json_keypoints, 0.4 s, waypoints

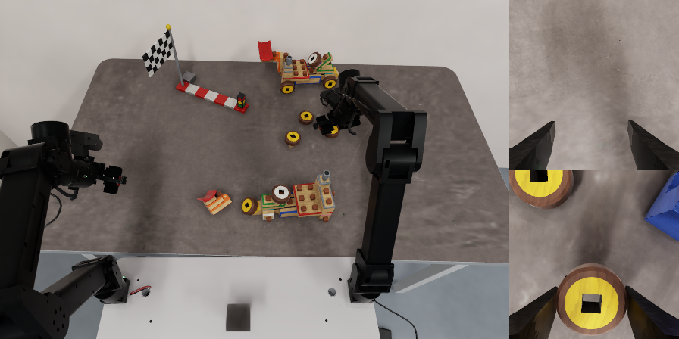R 489 -292 44, 25 8 -97, 32 -95 1, 52. L 231 322 173, 41 -9 -91, -20 -98 1, 56. Camera -142 -32 836, 52 -1 -86, 0 -100 1
{"right": {"points": [459.8, -301.4, 159.7, 477.9, -258.1, 43.6, 500.8, -326.0, 44.0]}, "left": {"points": [181.5, 333.0, 281.9, 223.6, 284.9, 173.4, 238.9, 359.3, 173.0]}}

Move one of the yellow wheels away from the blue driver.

{"right": {"points": [457.4, -301.5, 171.3, 481.9, -277.5, 55.2, 491.7, -306.6, 55.4]}, "left": {"points": [181.4, 331.9, 281.4, 224.0, 284.4, 172.9, 239.1, 359.2, 172.9]}}
